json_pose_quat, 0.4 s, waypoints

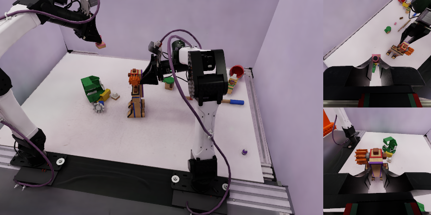R 338 -32 189, -22 96 -15, 98 21 -3, 31. L 387 147 331, 62 -58 -52, -69 -72 -3, 18. Camera -346 -219 727, 70 11 -71, 15 -99 0
{"right": {"position": [0.338, -0.032, 0.189], "rotation": [0.513, -0.483, -0.586, -0.400], "gripper": 0.031}, "left": {"position": [0.387, 0.147, 0.331], "rotation": [0.173, 0.806, -0.333, 0.459], "gripper": 0.018}}

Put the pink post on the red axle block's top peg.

{"right": {"position": [0.343, -0.035, 0.168], "rotation": [0.507, -0.511, -0.580, -0.383], "gripper": 0.020}, "left": {"position": [0.359, 0.086, 0.323], "rotation": [0.239, 0.762, -0.442, 0.408], "gripper": 0.004}}
